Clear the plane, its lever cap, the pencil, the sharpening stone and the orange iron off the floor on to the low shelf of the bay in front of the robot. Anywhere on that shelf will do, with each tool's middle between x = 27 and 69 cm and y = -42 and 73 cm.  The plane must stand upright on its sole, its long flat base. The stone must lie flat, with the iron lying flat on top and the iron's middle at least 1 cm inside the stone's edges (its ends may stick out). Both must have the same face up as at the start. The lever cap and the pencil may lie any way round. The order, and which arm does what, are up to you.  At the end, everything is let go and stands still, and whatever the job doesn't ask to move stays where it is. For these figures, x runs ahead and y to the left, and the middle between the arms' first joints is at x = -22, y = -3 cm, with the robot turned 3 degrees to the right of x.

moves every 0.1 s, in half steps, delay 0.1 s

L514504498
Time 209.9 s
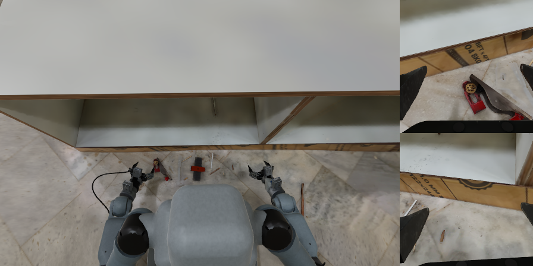C570 R587802313478558579597502526102e611714176 L426801311521556580597500475101e416722169

L527506497496500502500
L562520493487498501500
L586530493483496501500
L612538493478496501464
L619546492471496504464
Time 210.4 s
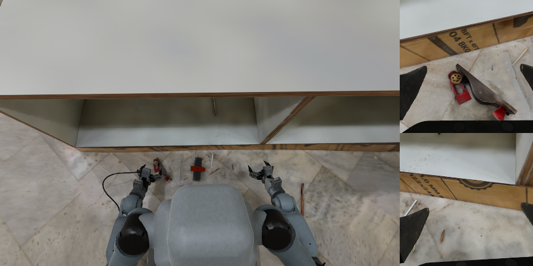C570 R587802313478558579597502526102e611714176 L438809308516566574598500478096e419726171

L625546496468496503475
L623546497467496504492
L620552496465494504500e379560663
L618556497463496505500e352556723
L613578479455498511500e408566740
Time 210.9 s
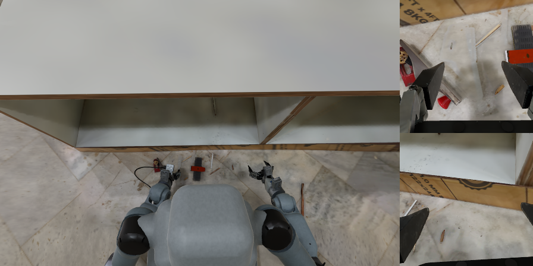C570 R587802313478558579597502526102e611714176 L467821306511584553599496486066e420742188

L621590472450500515500e487576728
L616594476454500515500e551576685
L612586493465500511500e594566632
L583572501481500506500
L556566500489500505500
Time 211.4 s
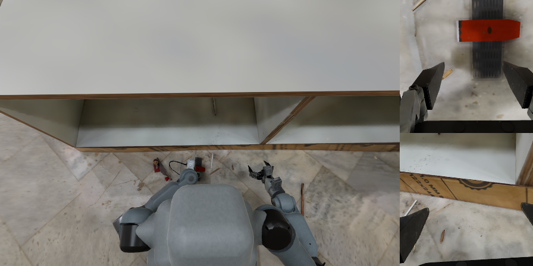C570 R587802313478558579597502526102e611714176 L495840302504598521599498490066e422757228

L530550498493500503500e520506550
L514534503e494498553
L495516509
L498506501
hold
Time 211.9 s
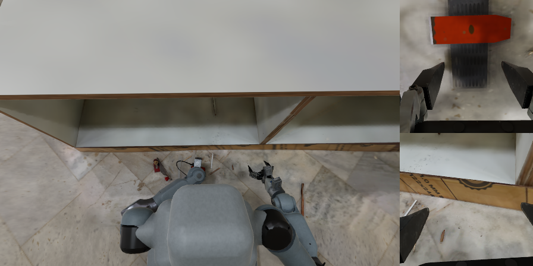C570 R587802313478558579597502526102e611714176 L502849302502598517599500490066e427759238

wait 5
L497508503
L493516505
L492522508501498502500e485492535
L496524511e483490547
L496520511
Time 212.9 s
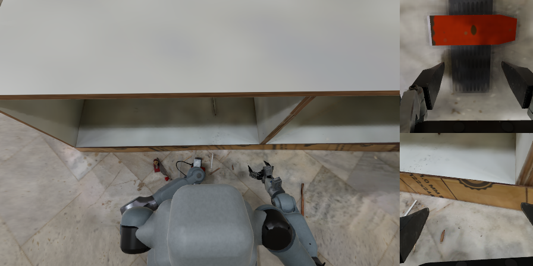C570 R587802313478558579597502526102e611714176 L501853303502598517600499491066e426759241

L497518503
L497514499e490492528
L498510501e487490536
L496504506503502501460
L500502500501500502460
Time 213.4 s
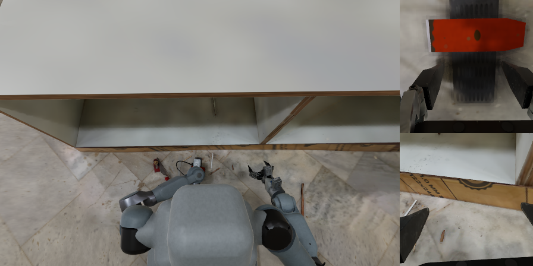C570 R587802313478558579597502526102e611714176 L500856304502598518600500491060e424757248

L501500497500500500460
L500502500500500500460
L500500500500500500460
L500500500500500500460
L500488500
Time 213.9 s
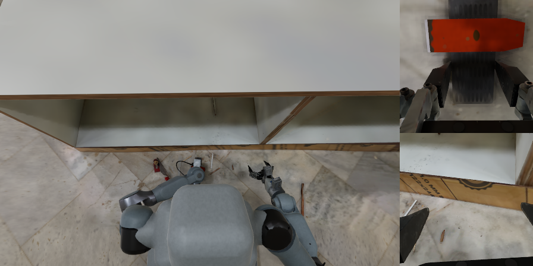C570 R587802313478558579597502526102e611714176 L501856304502598518600500491050e423757248

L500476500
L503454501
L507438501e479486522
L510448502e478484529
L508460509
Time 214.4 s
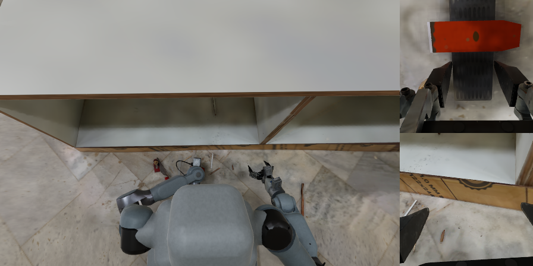C570 R587802313478558579597502526102e611714176 L500848303501599517600501491040e421755250

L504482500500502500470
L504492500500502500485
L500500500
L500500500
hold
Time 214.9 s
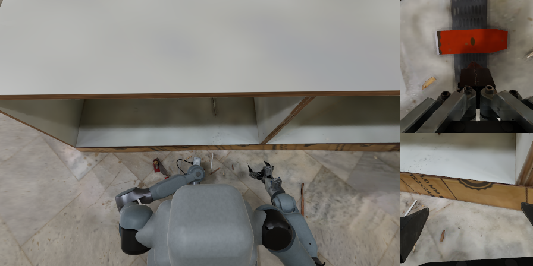C570 R587802313478558579597502526102e611714176 L500845304501598517600501491000e419754252

hold
L499504498500500500540
L498508496500498500540
L497514493500498500540
L498516490500500500535e493492518
L498514490498500501523e491490524
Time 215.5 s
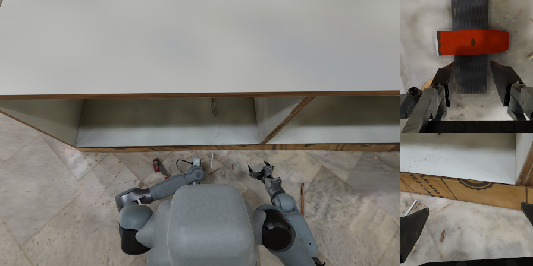C570 R587802313478558579597502526102e611714176 L500847303501598518600500491046e419754252

L496512500500500500512
L497512499
L496512495
L497514493
L499516492e498496510
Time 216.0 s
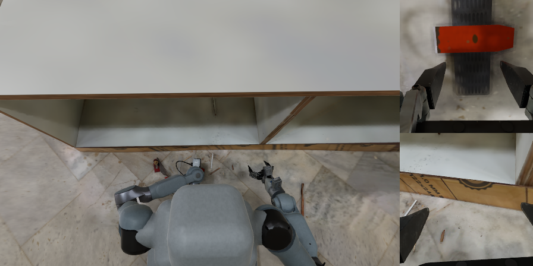C570 R587802313478558579597502526102e611714176 L499850303502598518600500492063e418753254

L498516490e498496512
L497512499
L498514501
L499512503
L501512502
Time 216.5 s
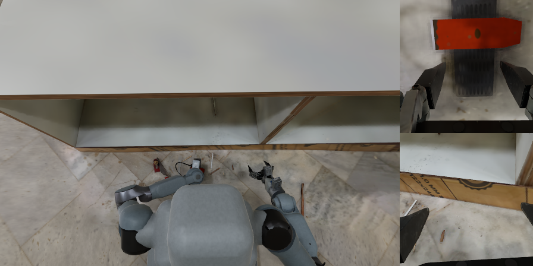C570 R587802313478558579597502526102e611714176 L499854301501598517600500492063e418753255

L503512501
L502510499
L502508499
L502506499
L504504498
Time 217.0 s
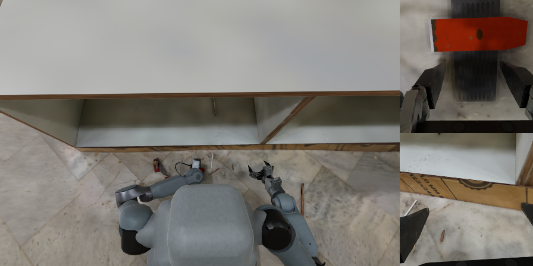C570 R587802313478558579597502526102e611714176 L499856301501598517600500492063e418753256

L504504498
L504502498
L502502499
L504502498
L504504498
L504502498
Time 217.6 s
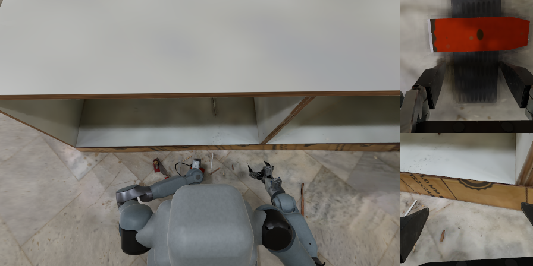C570 R587802313478558579597502526102e611714176 L499857302501598517600500492063e419753256

L502502499e499498509
L502502499e499498509
L500500500
L500500500
hold
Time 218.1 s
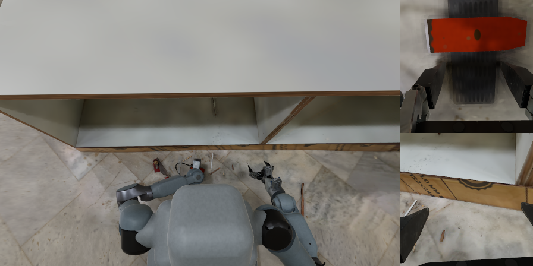C570 R587802313478558579597502526102e611714176 L499857301502598518600500491063e419753257

hold
L500498500500500500460
L500496500500500500460
L502494499500500500460
L502496499500500500460
L502484499500500500460
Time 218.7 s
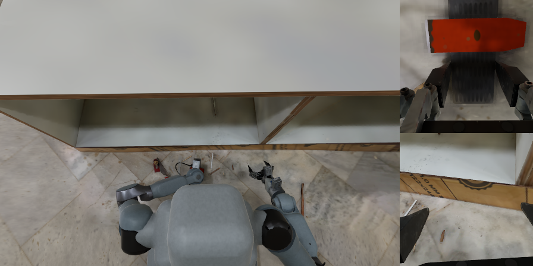C570 R587802313478558579597502526102e611714176 L499857302501598517600501492050e418753257

L504472498499500498460
L507450501
L508432503
L512442508
L512458508
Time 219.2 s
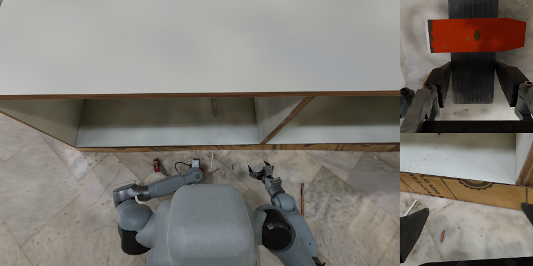C570 R587802313478558579597502526102e611714176 L498848301501599516600501492050e416751257

L504480505
L504490505
L504494505
L504494505
L504494505
L503496503
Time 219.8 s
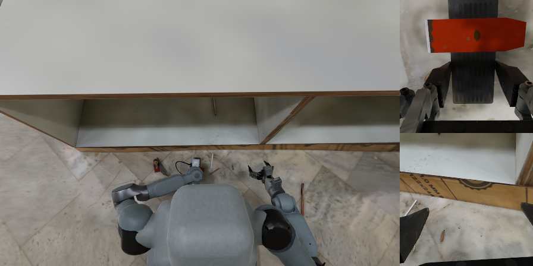C570 R587802313478558579597502526102e611714176 L499844301501599517600500492050e415751257

L503498501
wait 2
L502484504
L501472508
L503442527
L500420541
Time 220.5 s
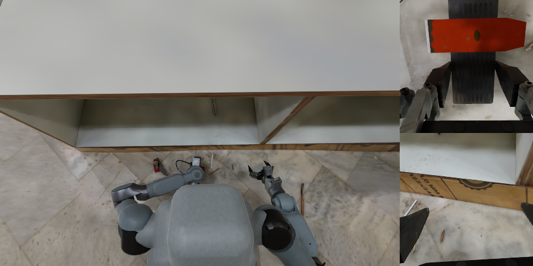C570 R587802313478558579597502526102e611714176 L499840302501599516600500492050e415750259

L504410575
L506416593e499464579
L503434614e506456593
L498452627
L496478626
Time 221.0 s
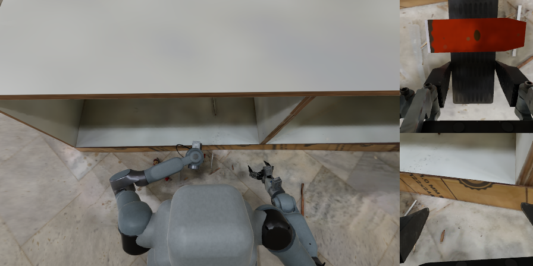C570 R587802313478558579597502526102e611714176 L500821323502599517600499491050e416743274

L498490632
L494506631e531454578
L491516630e534448579
L484528620
L488538603
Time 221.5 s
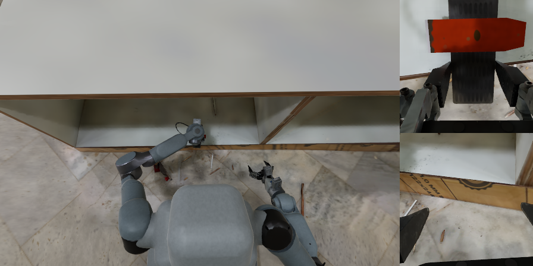C570 R587802313478558579597502526102e611714176 L501819355503598517600498491050e424734291

L487544566
L486542543e523470534
L492534517e509468531
L487520510
L494514502
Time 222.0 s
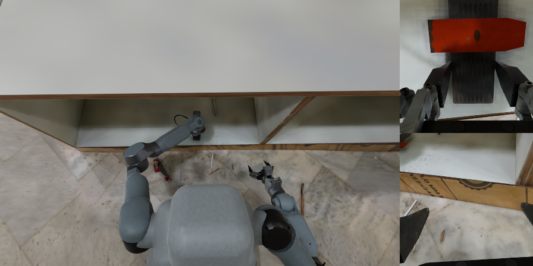C570 R587802313478558579597502526102e611714176 L500828368502598517600499492050e432729300

L497514499e500480515
L499510498501500502517e498478516
L491504504502502504517
L494502502500500500514
L496504500
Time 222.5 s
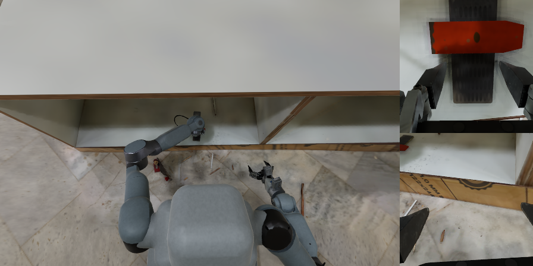C570 R587802313478558579597502526102e611714176 L501829368502598518600499491063e432726302

L493504499
L495504498
L495504498
L497504499
hold
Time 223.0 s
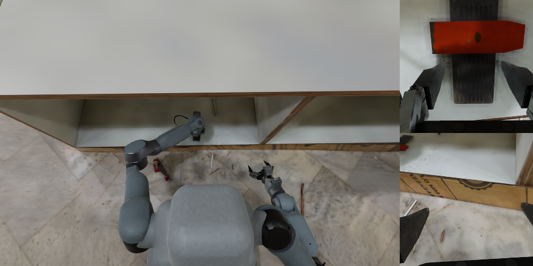C570 R587802313478558579597502526102e611714176 L500829368502598518600500491065e432726302

hold
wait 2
L500486496
L499472494
L485466476
L469464459502498499500e437470495
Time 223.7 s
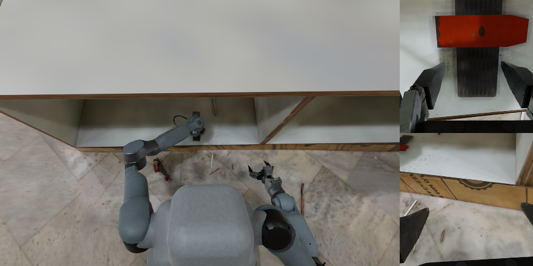C570 R587802313478558579597502526102e611714176 L498827366501599517600500492065e428725301

L443478429502488499500e414476476
L429488411503484501500
L425502393499476498493
L428508389497470497493
L429510396497464499495
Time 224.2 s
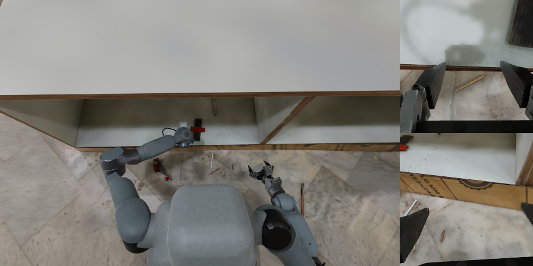C570 R587802313478558579597502526102e611714176 L480824347497598518599501510061e407722291

L427510401499462498500
L427516396499464498500
L421518399499462498500e439500413
L424524400499466498500e445496413
L424528404499470498500
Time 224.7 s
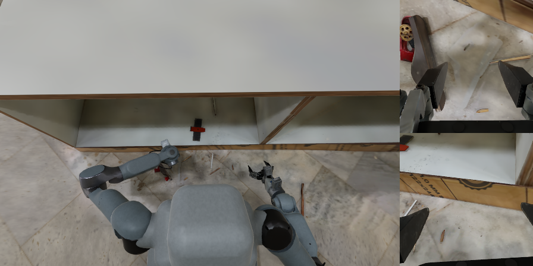C570 R587802313478558579597502526102e611714176 L458829323492598516590500544059e390722271

L436532419499480498500
L446532436500488500500
L467528460
L483526477
L493514494
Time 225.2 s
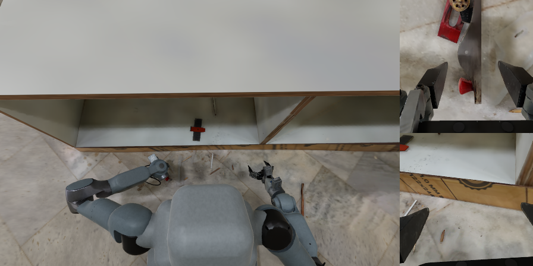C570 R587802313478558579597502526102e611714176 L444836307490598515583500556059e382718258

L495506498
hold
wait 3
L501516502
L501530502498498501500
L496544502
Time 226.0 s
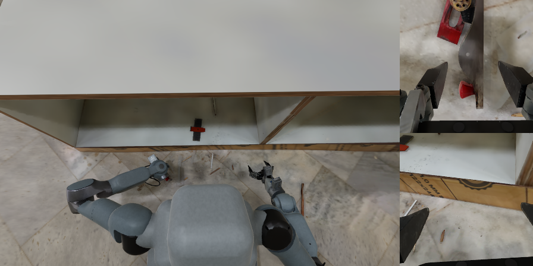C570 R587802313478558579597502526102e611714176 L443840307490598515582500557059e383719258

L493550505
L491538499
L494522496
L499510498500500500460
L501504497499500498460
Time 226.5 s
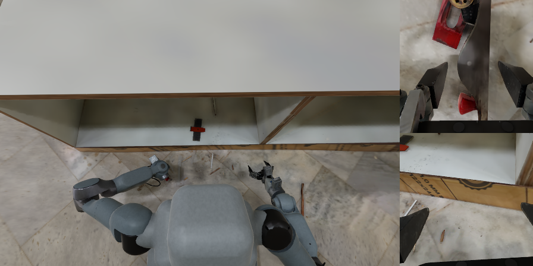C570 R587802313478558579597502526102e611714176 L442848308489598514582501557053e385723259

L499502498500500500460
L499500498500500500467
L499500498500500500466
L501500497500500500466
L502488499
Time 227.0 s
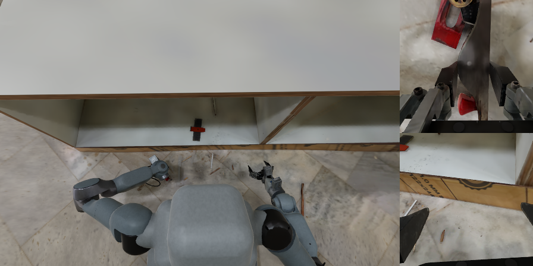C570 R587802313478558579597502526102e611714176 L443848308490598514582500557034e385723259

L502476499
L506450504
L510430513
L511440521e489486490
L512458519e493496490
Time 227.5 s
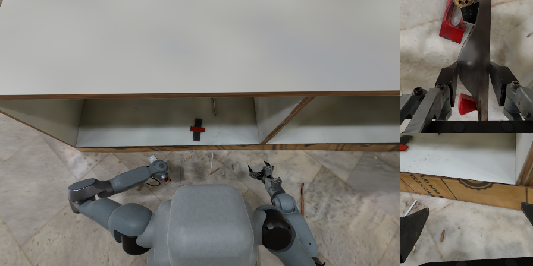C570 R587802313478558579597502526102e611714176 L442840307489599513582502557034e383720258

L509480507
L506490504
L503494507
L503494507
L503494507
L502494506
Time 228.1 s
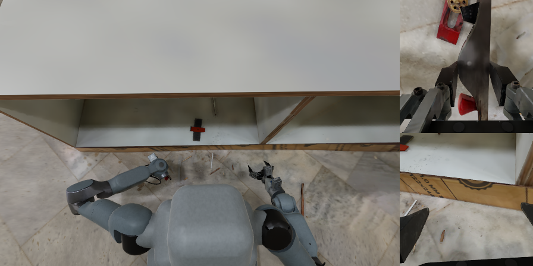C570 R587802313478558579597502526102e611714176 L443836308490599514582501557034e382720257

L502496504
L500498504
L500498504
hold
hold
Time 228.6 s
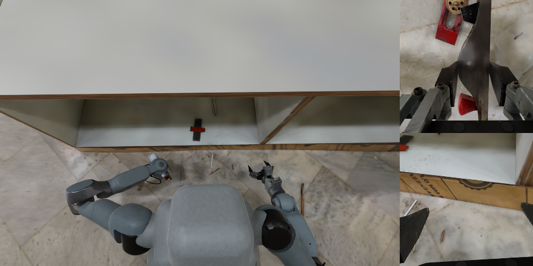C570 R587802313478558579597502526102e611714176 L444836308490598514582500557034e382719257

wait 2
L499486503499502503490
L497472503498504505490
L497438519497510514490
L495412528496516521490
L495402559496526530490
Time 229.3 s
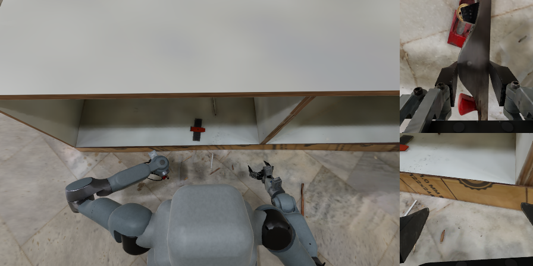C570 R587802313478558579597502526102e611714176 L441827310481598511584510553034e384717263

L488402573493532540490
L480422594493534544490
L461440606493534549490e595352699
L442458619493534555490e618374667
L435470626496534556490
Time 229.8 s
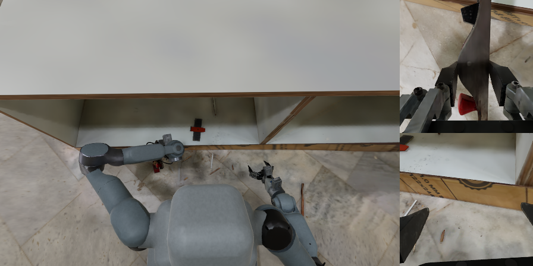C570 R587802313478558579597502526102e611714176 L439808328452587513586544525034e399701295

L440492619493532555490
L443506616493532553490e623498562
L446518621495530548490
L442524623496526545490
L446538606496516537490
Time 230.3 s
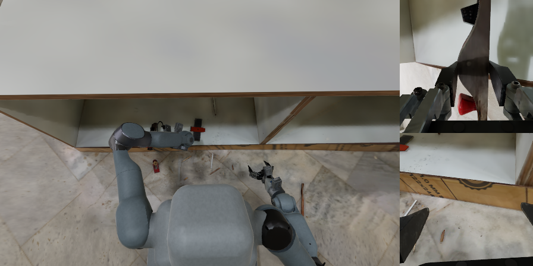C570 R587802313478558579597502526102e611714176 L428810359425560528562579496034e428696314

L452546590498510525490
L462538564502504514490
L470530541503500507490
L483522521
L488512507
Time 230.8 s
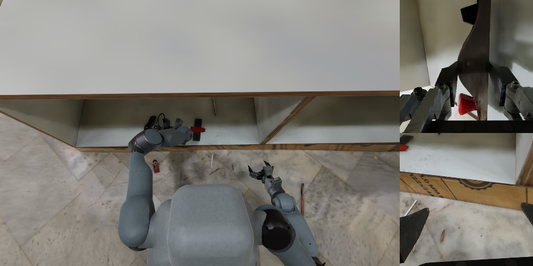C570 R587802313478558579597502526102e611714176 L421821375420551533550586489034e442710313

L491506504
L493506503
L493500505502500504531
L494498502501500502531
L494498502501500502527
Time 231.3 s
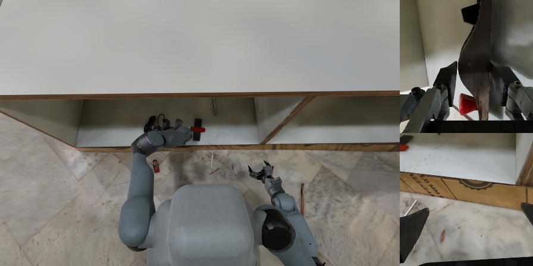C570 R587802313478558579597502526102e611714176 L420823375420550533550586490046e444712312

L496500502501500502509
L496500502
L494500501
L496498500
hold
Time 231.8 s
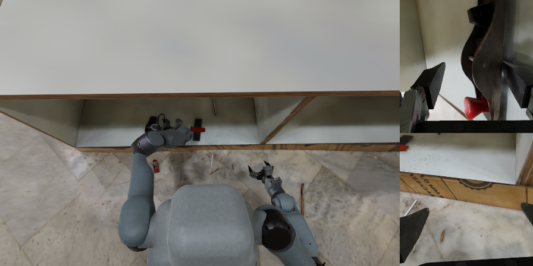C570 R587802313478558579597502526102e611714176 L420823376420549533549587490064e444713312

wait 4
L508500499
L520500496
L532498493
L540496491
L547486467499498494500
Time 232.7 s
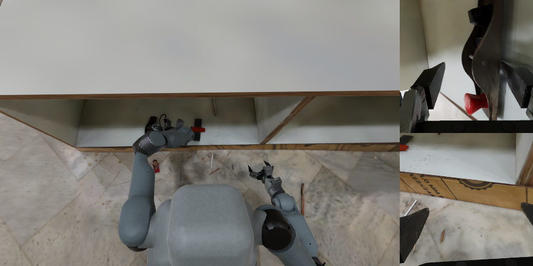C570 R587802313478558579597502526102e611714176 L423822375419548533548587491064e444712312

L552476443499498487500
L542484410498494470493
L533496385498488455493
L523506381497484447495
L525516387497484442500
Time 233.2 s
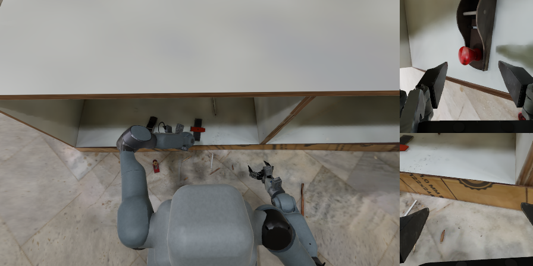C570 R587802313478558579597502526102e611714176 L429818356429565527567575498059e429701312

L517520393499484442500
L515522398500484444500e376460434
L509530400500484444500e379474417
L506538402500484444500
L499558402499482448500
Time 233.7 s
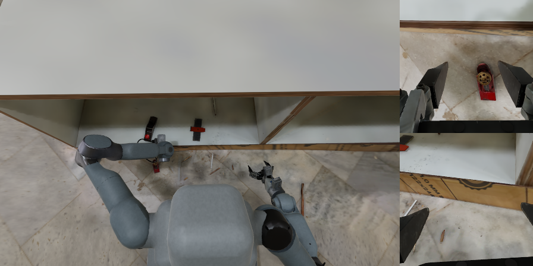C570 R587802313478558579597502526102e611714176 L430824331466592520594532512058e397691297

L498574405498484451500
L497576432498488464500
L490574463498490479500e483540461
L501552491501496491500e500538485
L497534497
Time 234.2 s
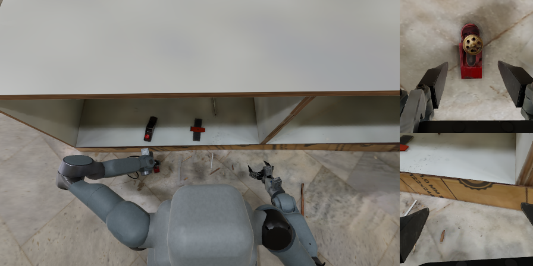C570 R587802313478558579597502526102e611714176 L428842316495598517597501522058e382695279

L509514505
L509502505
L509500501
L509500501
L509500501
L509498501
